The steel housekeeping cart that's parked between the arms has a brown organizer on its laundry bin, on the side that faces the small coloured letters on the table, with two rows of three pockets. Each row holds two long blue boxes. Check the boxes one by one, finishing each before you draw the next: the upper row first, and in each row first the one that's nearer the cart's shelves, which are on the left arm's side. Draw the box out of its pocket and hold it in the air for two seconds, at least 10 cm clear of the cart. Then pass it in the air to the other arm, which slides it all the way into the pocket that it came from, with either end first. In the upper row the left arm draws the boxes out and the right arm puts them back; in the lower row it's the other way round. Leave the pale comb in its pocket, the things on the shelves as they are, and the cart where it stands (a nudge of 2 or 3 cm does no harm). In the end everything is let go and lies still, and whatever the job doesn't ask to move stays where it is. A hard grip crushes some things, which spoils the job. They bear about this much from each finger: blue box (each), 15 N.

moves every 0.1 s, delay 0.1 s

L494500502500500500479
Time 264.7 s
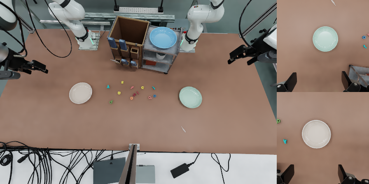C570 R366634326502600510400502497088e367567439 L624613328502600500400502508089e629564444

L487500504500500500479
L473500509500501500479
L461500513499501500495
L459500516
L456499519
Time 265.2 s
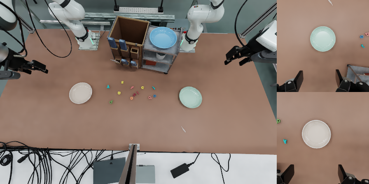C570 R366634326502600510400502497088e367567439 L617613329503600500400503510068e628564445

L456498521
L455498522
L465498519498500501500
L464498519
L462499519
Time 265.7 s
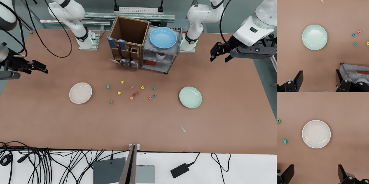C570 R366634326502600510400502497088e367567439 L601614334504600500401504511068e626564447

L456499520498500502500
L463499517498500503500
L462499518498500503500
L461499518498500503500
L456499520498500503500
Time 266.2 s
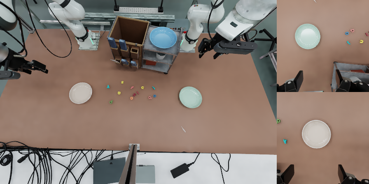C570 R366634326502600510400502497088e367567439 L588614339503600499401503512068e624564449

L464499517
L462499518
L461499518
L456499519498500502500
L463498516
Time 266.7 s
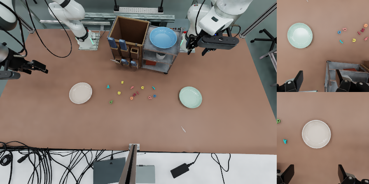C570 R366634326502600510400502497088e367567439 L574614344503600498401503513068e623564450

L462499515
L460499515499500502500
L455499515
L462499511
L459499510499501503500
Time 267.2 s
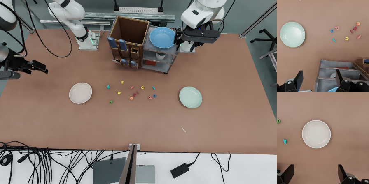C570 R366634326502600510400502497088e367567439 L560614350503600497401503514068e621564451

L457498509
L451498510
L459497508
L457497508
L456497507500501502500
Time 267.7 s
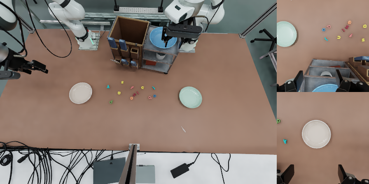C570 R366634326502600510400502497088e367567439 L546615356502600496401502515068e618564449

L452497509
L460497506
L460498506499500500500
L459498506498500500500
L455498507497501499500
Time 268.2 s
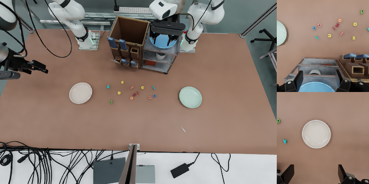C570 R366634326502600510400502497088e367567439 L532615361499600497401500516068e615566445

L463497505497501499500
L462498505
L460498505
L456498507498501499500
L464498505
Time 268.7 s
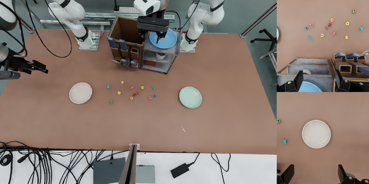C570 R366634326502600510400502497088e367567439 L517616365499600495402500518068e610568440

L462499506
L462500507498501499500
L457500509
L465499507
L463500508498501499500
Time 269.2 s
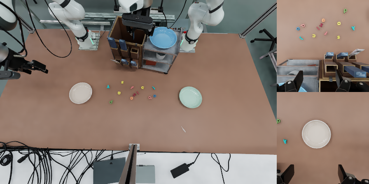C570 R366634326502600510400502497088e367567439 L503618370498600494402499520068e603572435

L462501508
L458501510498501500500
L465501508
L468503507499501500500
L473504505
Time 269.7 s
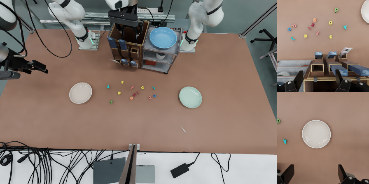C570 R366634326502600510400502497088e367567439 L489620374497600493403499522068e594577431

L476503504498501499500
L479503504
L482501504
L485500503
L490498501
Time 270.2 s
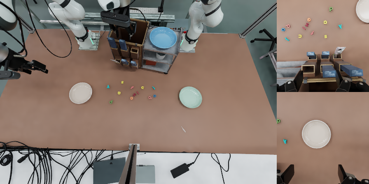C570 R366634326502600510400502497088e367567439 L481623377497600492403499524068e588581429

L493500500498500499500
L495501499
L495503500497501499500
L494504500497501499500
L494503500496501499500
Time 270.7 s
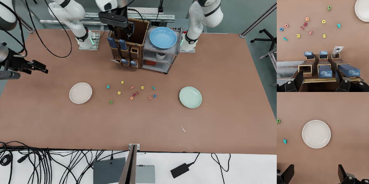C570 R366634326502600510400502497088e367567439 L479624378497600493403499525068e586583429

L495502499496501499500
L496500498497500500500
L497499497497500500500
L497499497497500500500
L497499496497500500500
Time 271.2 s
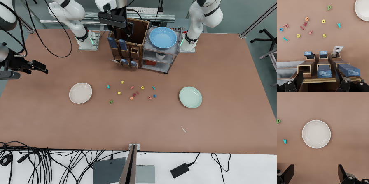C570 R366634326502600510400502497088e367567439 L478625379498600492403500526068e586584429

L497499498
L497499499
hold
hold
hold
